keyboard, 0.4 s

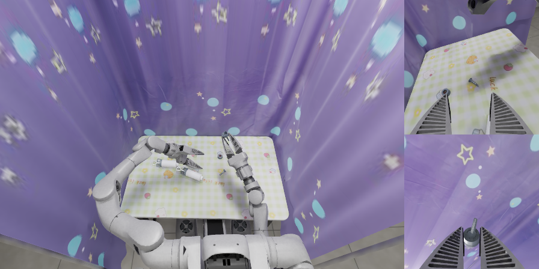R 108 899 693, -40 -32 86, -83 52 -19, 30. L -34 1095 663, 75 66 7, -13 25 -96, 80. Camera 1255, -2 78 62, 100 3 0

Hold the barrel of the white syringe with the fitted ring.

R> x30 L> a21 f29 s10 i2 e4 j8
